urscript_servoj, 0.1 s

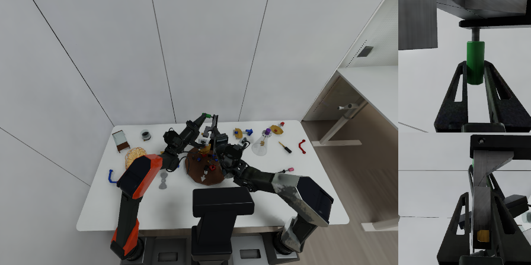R joints 53 100 -63 -40 -41 89, 364 -44 276, 98 21 0, 0 0 -100, 19. L joints -34 123 -72 -71 -12 98, 455 -7 271, 65 -68 33, 35 -11 -93, 16. Camera -75 21 831, 62 0 -79, -3 -100 -2
servoj([0.9322, 1.7484, -1.0912, -0.7033, -0.7173, 1.5450]) # right
rq_move(202) # right
servoj([-0.5907, 2.1426, -1.2594, -1.2456, -0.2103, 1.7054]) # left
rq_move(212) # left

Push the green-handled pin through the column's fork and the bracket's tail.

rq_move(205) # right
servoj([-0.6118, 2.1532, -1.2836, -1.2241, -0.2109, 1.7041]) # left
rq_move(255) # left
